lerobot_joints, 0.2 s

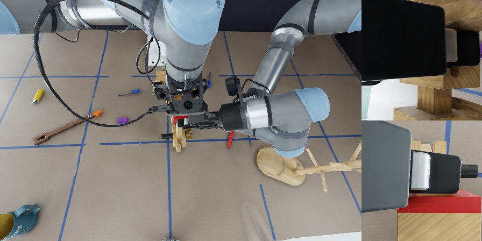R joints 44 -17 70 -116 125 49, 547 33 290, -17 -2 -99, 5 -100 1, 67. L joints -55 -152 -33 -207 -144 57, 632 45 288, -7 -89 -46, -14 46 -87, 34. Camera 807 5 703, -41 7 -91, 6 100 5
{"right_j1.pos": 43.8, "right_j2.pos": -16.9, "right_j3.pos": 70.5, "right_j4.pos": -116.0, "right_j5.pos": 125.0, "right_j6.pos": 48.7, "right_grip.pos": 77, "left_j1.pos": -54.6, "left_j2.pos": -152.3, "left_j3.pos": -33.0, "left_j4.pos": -207.3, "left_j5.pos": -143.9, "left_j6.pos": 57.2, "left_grip.pos": 39}

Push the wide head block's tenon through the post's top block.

{"right_j1.pos": 44.1, "right_j2.pos": -16.4, "right_j3.pos": 69.3, "right_j4.pos": -115.3, "right_j5.pos": 125.2, "right_j6.pos": 48.4, "right_grip.pos": 31, "left_j1.pos": -54.6, "left_j2.pos": -152.3, "left_j3.pos": -33.0, "left_j4.pos": -207.3, "left_j5.pos": -143.9, "left_j6.pos": 57.2, "left_grip.pos": 39}
